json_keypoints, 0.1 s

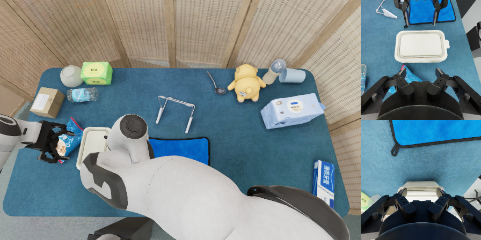R 379 290 92, -3 45 -89, -100 -7 0, 85. L 368 463 92, 3 -46 -89, -100 -7 0, 85. Camera 246 8 849, 35 4 -94, 12 -99 0
{"right": {"points": [382.7, 236.1, 199.1, 431.3, 293.2, 91.7, 326.6, 286.1, 91.8]}, "left": {"points": [364.3, 517.5, 199.1, 315.7, 459.0, 92.5, 420.3, 466.2, 92.4]}}

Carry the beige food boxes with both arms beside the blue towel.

{"right": {"points": [387.9, 231.6, 193.7, 435.0, 290.9, 86.8, 330.4, 281.2, 86.9]}, "left": {"points": [362.4, 510.7, 194.9, 315.1, 452.0, 87.8, 419.6, 461.8, 87.7]}}
